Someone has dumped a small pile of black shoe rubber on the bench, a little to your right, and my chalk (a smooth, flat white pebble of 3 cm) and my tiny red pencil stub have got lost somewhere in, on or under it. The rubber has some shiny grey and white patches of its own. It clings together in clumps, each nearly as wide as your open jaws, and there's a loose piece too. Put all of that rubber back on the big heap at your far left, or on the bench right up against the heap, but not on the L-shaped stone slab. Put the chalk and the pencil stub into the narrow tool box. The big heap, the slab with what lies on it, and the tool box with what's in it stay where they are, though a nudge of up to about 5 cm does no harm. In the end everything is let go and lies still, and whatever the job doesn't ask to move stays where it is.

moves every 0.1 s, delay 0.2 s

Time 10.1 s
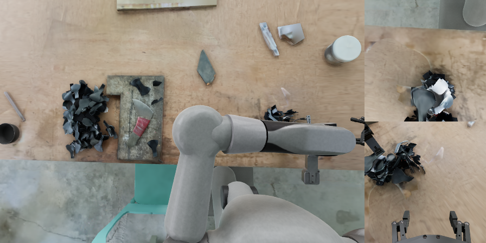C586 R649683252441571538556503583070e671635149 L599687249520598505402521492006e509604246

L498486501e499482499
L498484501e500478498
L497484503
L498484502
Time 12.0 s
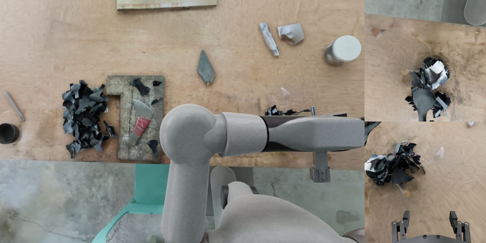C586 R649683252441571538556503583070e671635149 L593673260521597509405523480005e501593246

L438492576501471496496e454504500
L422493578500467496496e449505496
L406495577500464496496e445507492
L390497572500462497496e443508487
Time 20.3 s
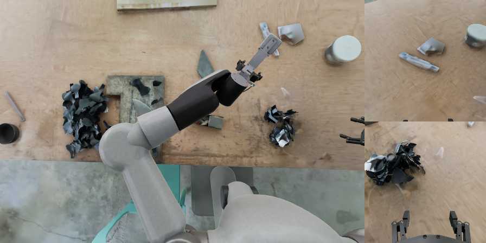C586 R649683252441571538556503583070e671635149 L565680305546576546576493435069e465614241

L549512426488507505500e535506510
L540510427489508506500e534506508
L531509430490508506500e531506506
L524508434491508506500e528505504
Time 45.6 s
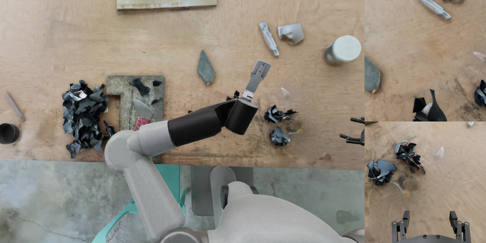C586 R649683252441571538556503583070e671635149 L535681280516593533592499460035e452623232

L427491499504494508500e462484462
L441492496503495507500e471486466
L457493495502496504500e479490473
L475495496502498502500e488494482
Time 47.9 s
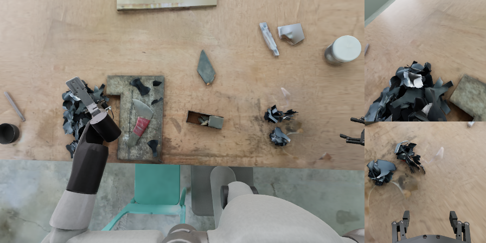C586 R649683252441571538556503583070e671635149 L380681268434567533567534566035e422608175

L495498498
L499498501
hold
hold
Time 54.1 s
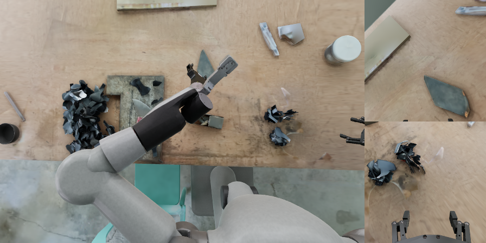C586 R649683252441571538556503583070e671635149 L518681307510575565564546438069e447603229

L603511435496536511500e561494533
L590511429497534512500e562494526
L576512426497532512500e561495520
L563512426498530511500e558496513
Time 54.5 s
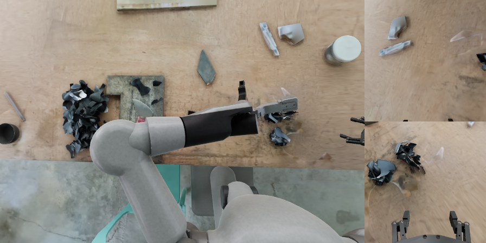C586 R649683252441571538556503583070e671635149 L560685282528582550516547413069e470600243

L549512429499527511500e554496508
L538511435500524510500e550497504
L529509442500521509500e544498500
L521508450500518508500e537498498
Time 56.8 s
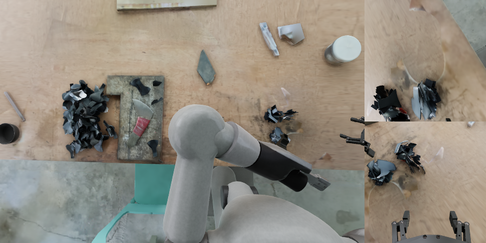C586 R649683252441571538556503583070e671635149 L590699238530590531456542420061e508602246

L504512503
L505513504
L503511502
L503512501
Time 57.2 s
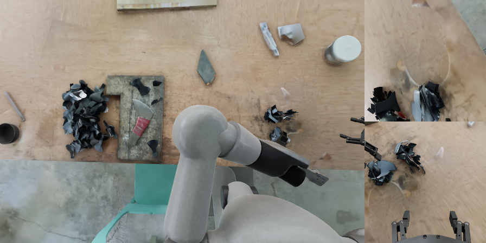C586 R649683252441571538556503583070e671635149 L592703240530590531458542420061e510605246

L504513503
L503511501
L501505499499499500494
L500502499500500500494
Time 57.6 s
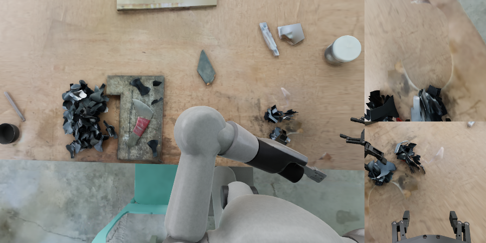C586 R649683252441571538556503583070e671635149 L593708241530590531458542419061e510610246

L500500500500500500489
L500500500500500500489
L500500500500500500489
L500500500500500500489
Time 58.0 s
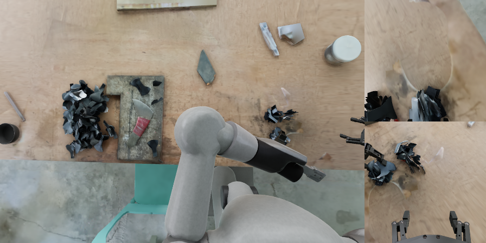C586 R649683252441571538556503583070e671635149 L593708241530590531458541419048e510611246

L500500500500500500489
L500500500500500500489
L500500500500500500494
L500500500500500500494
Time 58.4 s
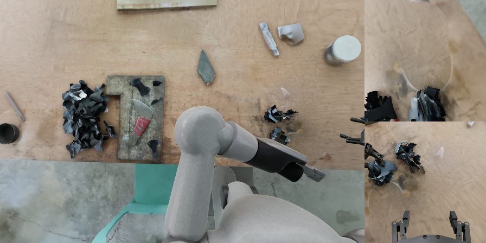C586 R649683252441571538556503583070e671635149 L593708241530590531458541419041e510611246

L500494500500500500494
L500488500500500500504
L501489501
L499490501
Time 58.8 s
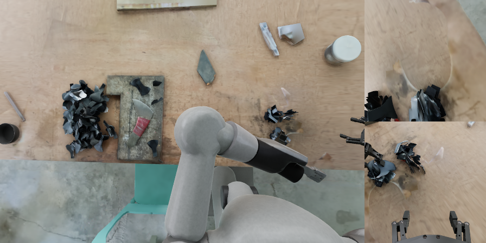C586 R649683252441571538556503583070e671635149 L593706241530590531458541419041e510610246

L496488501
L496485501
L496484501
L496485501e497481500
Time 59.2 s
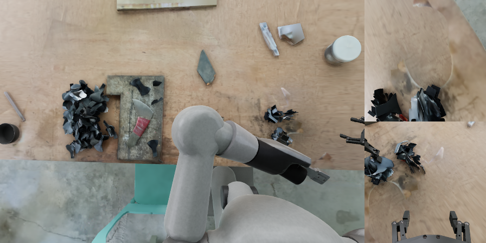C586 R649683252441571538556503583070e671635149 L592702241530590531458541419041e508606246

L496485502e497479499
L497487504
L497487501
L496486500
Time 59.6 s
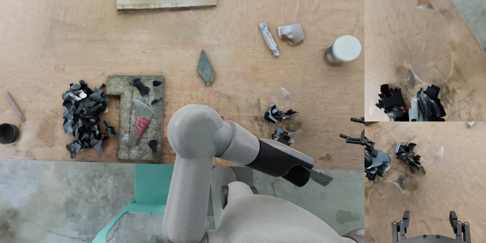C586 R649683252441571538556503583070e671635149 L591696241530590531458541419041e507601246

L496485501e497480498
L496485501e498477497
L496484504
L497484502
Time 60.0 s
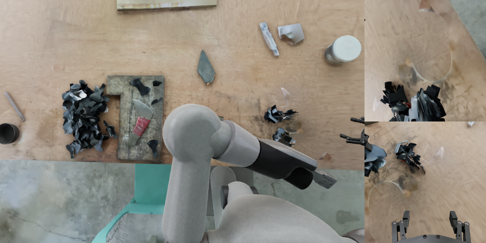C586 R649683252441571538556503583070e671635149 L589691241530591530458541419041e505596246

L497488501
L499494501e500488497
L499498501e502490497
hold
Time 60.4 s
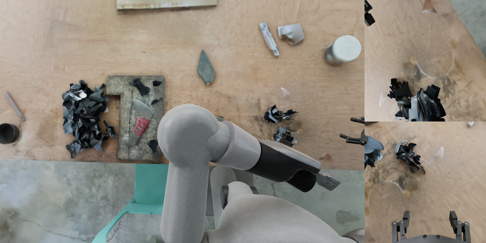C586 R649683252441571538556503583070e671635149 L588687241530590530458541419041e504591245

hold
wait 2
L501499502500499499500e498500500
L501495512500497497500e492501501
L500491526499494495500e483501502
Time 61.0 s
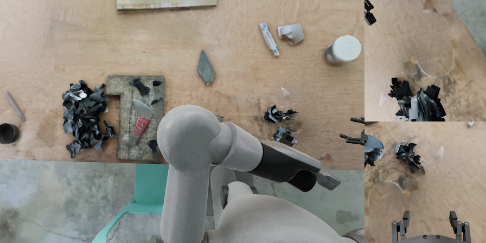C586 R649683252441571538556503583070e671635149 L588686241530590531458542419041e503589245

L499486541499491493500e474502503
L495481554499489491500e467504502
L488477566499487489500e459505501
L477474577500484488500e453506498
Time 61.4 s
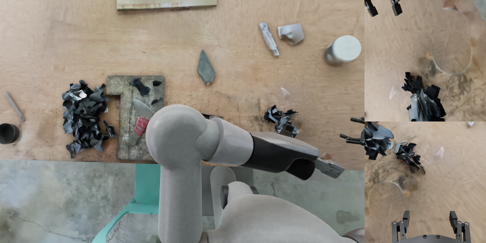C586 R649683252441571538556503583070e671635149 L588682253534588533468544416041e497589245

L463472586501482488500e448507494
L446471592502482488500e444508490
L427471595503481489500e440510484
L406474592504480491500e439512478
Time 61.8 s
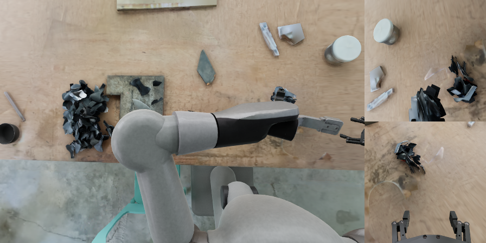C586 R649683252441571538556503583070e671635149 L574670289541580543497548412041e475592243

L385478585504479492500e439513471
L365483574504478495500e441514464
L347488558503478498500e444514458
L335495537502478500500e448514452
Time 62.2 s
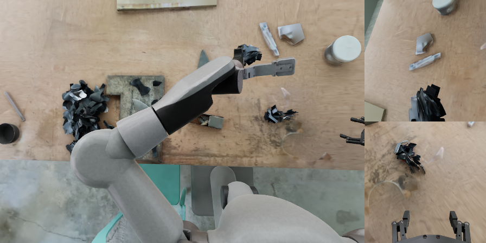C586 R649683252441571538556503583070e671635149 L530660324535573558526552419041e452596232

L396499517501486500500e470509469
L393504502499486501500e474509467
L358508486498484504500e469511454
L386507488499485503500e477508464
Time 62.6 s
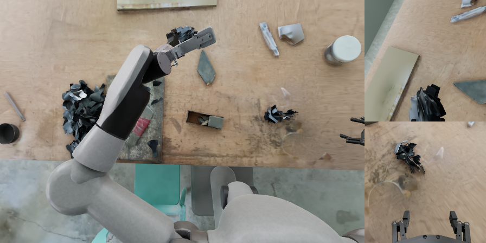C586 R649683252441571538556503583070e671635149 L482659333522573565541554426041e436601217

L394510473497486502500e481508464
L367516450494485504500e480509452
L393513459496485503500e485507463
L408513449495487503500e489506464
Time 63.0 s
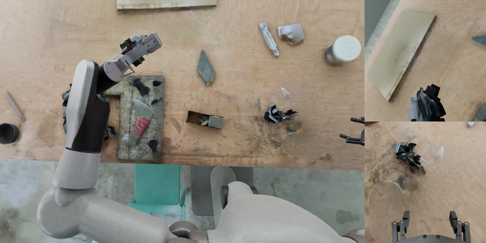C586 R649683252441571538556503583070e671635149 L427663321503577564553553434041e427604202

L391518424491485504500e490507455
L413514440494486503500e493505465
L431512437494489502500e496504468
L423515416491488503500e497505462
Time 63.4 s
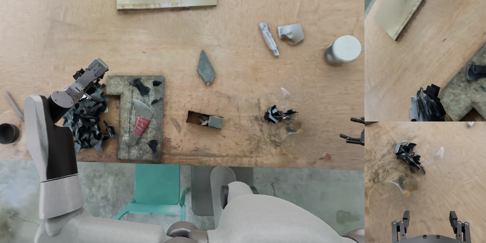C586 R649683252441571538556503583070e671635149 L391669298488582556563550441041e423607185

L410518395489482502500e499505455
L434515406490486501500e501504463
L452511422492489501500e502503471
L468507441494492500500e502502479
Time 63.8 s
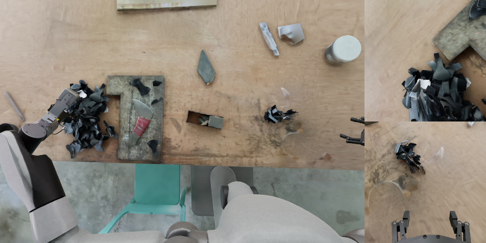C586 R649683252441571538556503583070e671635149 L362675263477588541571545445041e422608172

L482504465497495500500e502501488
L492501486e501500495
L497500495
L498500498
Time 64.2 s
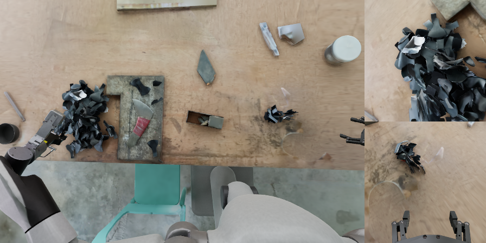C586 R649683252441571538556503583070e671635149 L354677247474590535575542449041e423609165

L498500498
L499500498
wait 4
L499506500
L500512500
L501516499499499499500
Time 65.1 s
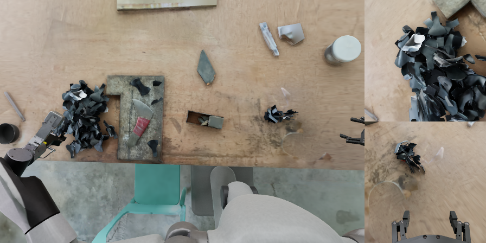C586 R649683252441571538556503583070e671635149 L353677247473590535575542449041e423609165

L501516500
L500516500
L501516500
L501516500
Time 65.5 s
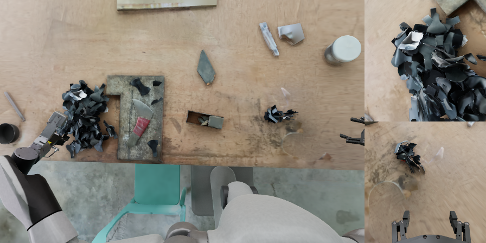C586 R649683252441571538556503583070e671635149 L353683246473590535576542450041e422609166

L501510500
L501510500499499500500
L501513501
L501516500
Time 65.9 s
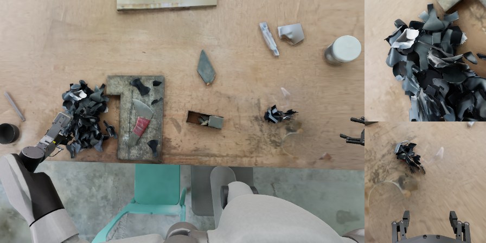C586 R649683252441571538556503583070e671635149 L353688246473590534576542451041e422609167

L500516500
L501516500500499500500
L501515500
L502517499
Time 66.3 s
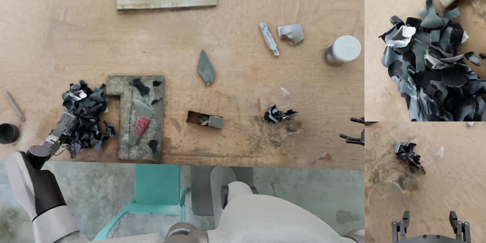C586 R649683252441571538556503583070e671635149 L353694247472590535577542452041e422609169

L502511500
L502505500498501500530
L502503499499500500530
L502503499499500500521
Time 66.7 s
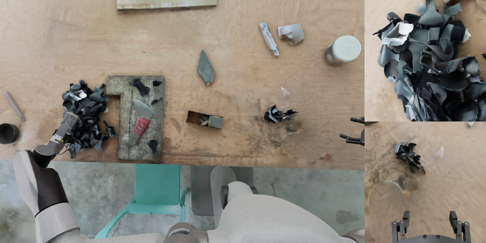C586 R649683252441571538556503583070e671635149 L353697247472590534577542452048e422609171

L504503499499501499506
L504503499
L504503499
L504503499
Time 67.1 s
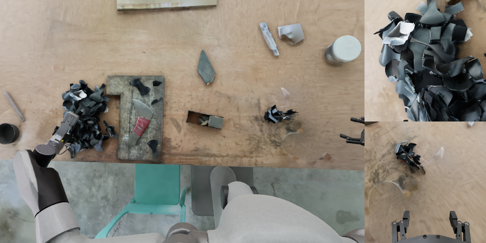C586 R649683252441571538556503583070e671635149 L352697247471589534577543452068e422609171

L505498498
L505492497
L505488497
L504486498500501499500
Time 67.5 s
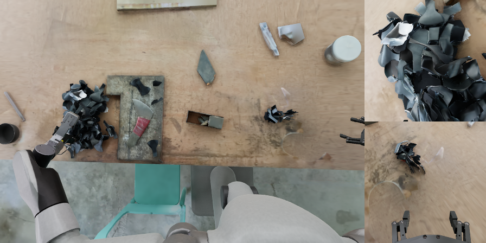C586 R649683252441571538556503583070e671635149 L353696246472590533577542451068e422609170

L503485499
L502485499
L502485499
L502485499501501500500
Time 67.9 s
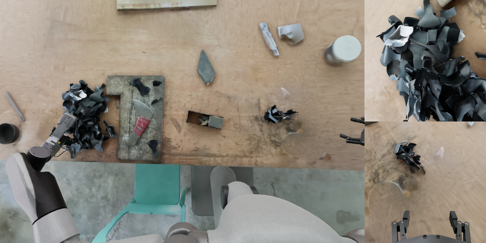C586 R649683252441571538556503583070e671635149 L354690245473590533576541450069e422609166

L503485498
L503486498
L502492500
L501497501
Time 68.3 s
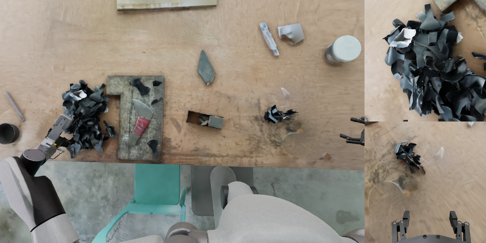C586 R649683252441571538556503583070e671635149 L355685244473590534576542450069e423609163

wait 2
L502500504500501500500e500500502
L509499515501503499500e499500507
L519499533502505498500e498499516
L530499550503507497500e497499524
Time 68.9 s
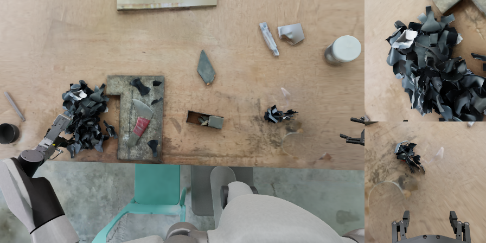C586 R649683252441571538556503583070e671635149 L356684246474590535575542449069e423609164

L540499562504510497500e497498531
L552498572504512496500e498498537
L566499578504513495500e500498544
L579499583504514494500e503497549
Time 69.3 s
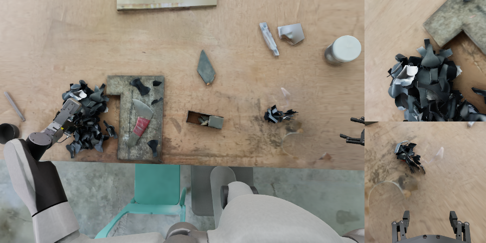C586 R649683252441571538556503583070e671635149 L371683269483589543571541443069e422608175

L592498582503515493500e508496553
L604495581503516493500e512495556
L617497575503517492500e518495558
L629498565502518492500e524494558
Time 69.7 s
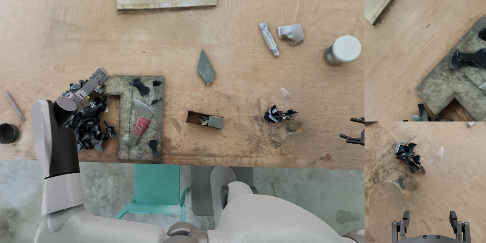C586 R649683252441571538556503583070e671635149 L407682302501587549563538432069e425607195

L636498553500519493500e530493558
L643499539499519493500e536493557
L647500525498518493500e542493554
L647502509496518494500e548494550
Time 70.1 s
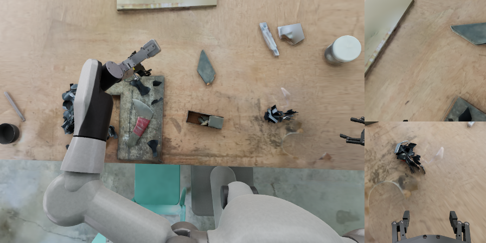C586 R649683252441571538556503583070e671635149 L461681325524585547549532419069e437604218

L645504494495519495500e553494546
L640506480494518496500e556494540
L632507467494517497500e558494534
L624509456494517498500e559494527
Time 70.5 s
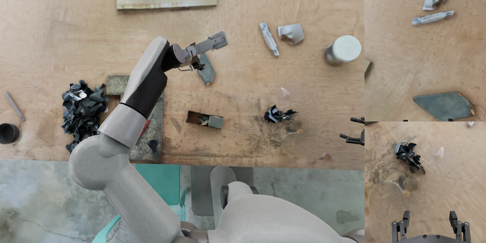C586 R649683252441571538556503583070e671635149 L520683324541585533530522407069e456602236

L612511448493516499500e559495521
L600512442493515501500e558496516
L587512439494513502500e554497510
L574512438494512502500e550497505
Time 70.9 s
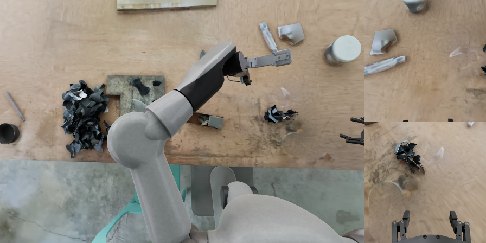C586 R649683252441571538556503583070e671635149 L566687304548586515510512401069e479600245

L562512439495512502500e545497502
L550511445496510503500e540498499
L539510451496508503500e534499498
L529509460497507502500e527499497
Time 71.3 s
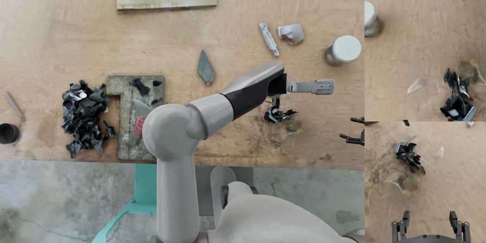C586 R649683252441571538556503583070e671635149 L593691280547588501495504400069e497599247

L520507471498505502500e520499497
L511504483499503501500e512499498
L504501494e505499499
hold
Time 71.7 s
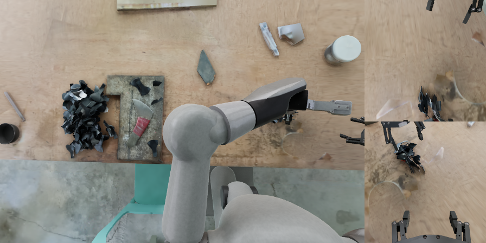C586 R649683252441571538556503583070e671635149 L602694268545589494488500401069e506599247

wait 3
L503506499
L506511499
L507514498
L507514499e502522501
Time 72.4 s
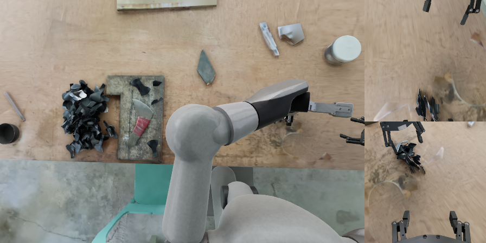C586 R649683252441571538556503583070e671635149 L603696267545589494487500401069e507601246

L506513499e500524501
L507513496
L506513499
L506513498
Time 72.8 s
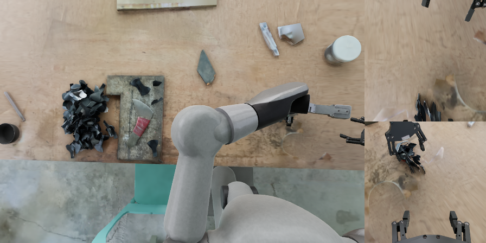C586 R649683252441571538556503583070e671635149 L605700267545589495487500401069e509607246

L506513497
L507513497
L508513497
L505508496498499500494
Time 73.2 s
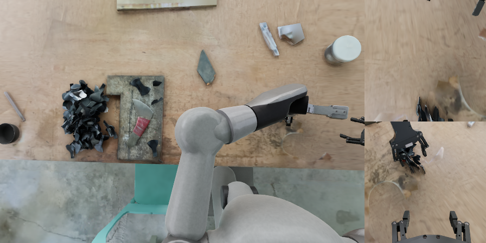C586 R649683252441571538556503583070e671635149 L607706268545589495487501401069e510615246

L503503496498499499494
L501500499500500500489
L499500500500500500489
L499500500500500500489
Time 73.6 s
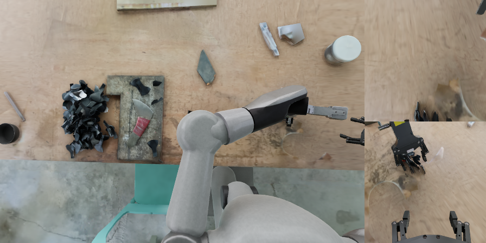C586 R649683252441571538556503583070e671635149 L609708267545589494487500401062e510621245

L499501501500499500489
L500501500500499500489
L500500500500500500489
L500500500500500500489
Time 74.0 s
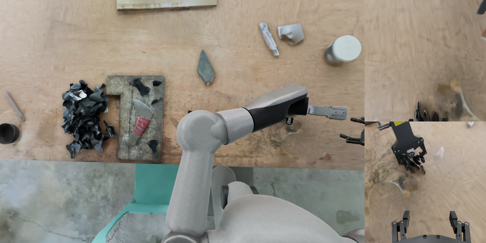C586 R649683252441571538556503583070e671635149 L609708267545589495488500401046e510622245

L500500500500500500489
L499500501500500500489
L499500501500500500489
L500500500500500500489
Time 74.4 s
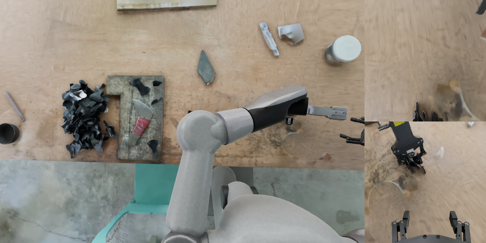C586 R649683252441571538556503583070e671635149 L609708266545589495488500401033e510622245

L500500500500500500489
L500500500500500500489
L500500500500500500489
L500500500500500500489
